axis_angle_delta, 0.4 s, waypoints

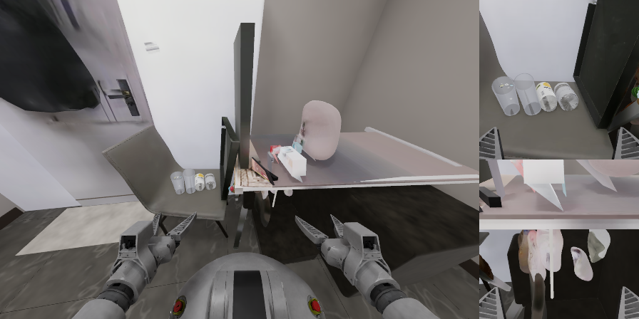R 332 -252 191, 92 2 -39, 3 -100 1, 119. L 334 253 207, 93 -1 -36, 0 -100 3, 119. Base. Camera 37 26 648, 84 0 -55, 0 -100 0

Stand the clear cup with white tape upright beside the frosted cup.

right position: 0.0 0.0 0.0
left position: 0.0 0.0 0.0
base: 1.8 -0.9 -0.3
